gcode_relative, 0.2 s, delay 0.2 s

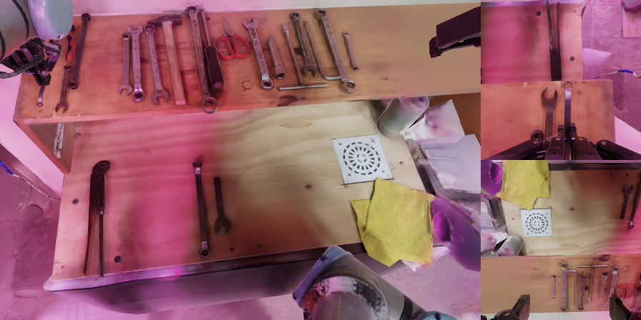R 375 -372 583, 48 1 -87, 2 100 3, 88. L 592 301 334, -1 0 -100, 6 100 0, 7. Camera 71 1 902, 45 -13 -88, -14 -99 7

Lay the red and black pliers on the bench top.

T2 G91 G1 X0.0 Y0.0 Z0.0 A0.0 B0.0 C0.0 S0.0
